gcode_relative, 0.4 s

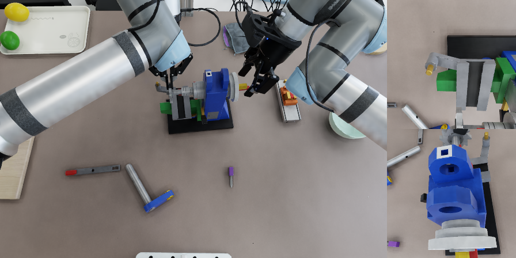R 559 -166 177, -24 40 -88, 97 9 -22, 73. L 550 38 193, -52 -4 -85, 9 -100 -1, 8. Camera 211 -16 774, 34 -2 -94, 0 -100 1

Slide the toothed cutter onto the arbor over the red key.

T1 G91 G1 X0.0 Y0.0 Z0.0 A0.0 B0.0 C0.0 S71.9
T2 G91 G1 X0.7 Y-4.8 Z-0.1 A0.0 B0.0 C0.0 S0.1
